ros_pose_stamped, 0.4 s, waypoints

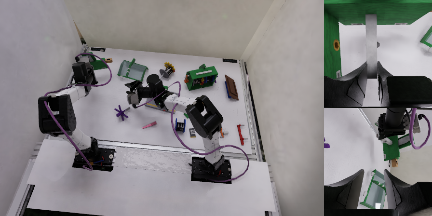R 330 173 167, 4 98 -18, 50 13 85, 40. L 424 412 105, 81 26 -53, 30 -95 0, 18. Camera -161 -50 922, 47 3 -88, 10 -99 2
right_pose: {position: {x: 0.3299, y: 0.1728, z: 0.1675}, orientation: {x: -0.212, y: -0.738, z: -0.623, w: 0.152}}
right_gripper: {position: 0.0404}
left_pose: {position: {x: 0.4241, y: 0.4117, z: 0.1050}, orientation: {x: -0.864, y: -0.136, z: -0.480, w: 0.073}}
left_gripper: {position: 0.0177}

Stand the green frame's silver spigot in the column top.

right_pose: {position: {x: 0.3287, y: 0.1741, z: 0.1726}, orientation: {x: -0.204, y: -0.736, z: -0.628, w: 0.152}}
right_gripper: {position: 0.0400}
left_pose: {position: {x: 0.3895, y: 0.3792, z: 0.1670}, orientation: {x: -0.906, y: -0.084, z: -0.414, w: 0.016}}
left_gripper: {position: 0.0000}
